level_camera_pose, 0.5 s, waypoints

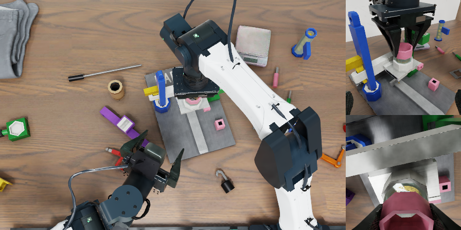R 51 778 323, 0 100 0, 100 0 7, 40. L -23 735 184, 46 20 86, 88 -1 -47, 90. Camera 925, 0 95 33, 100 0 0
R513695331500600500600500507040 L494684296546520586588499453090

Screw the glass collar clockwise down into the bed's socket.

R513694331500600500598500482053 L494684296546520587588499453091
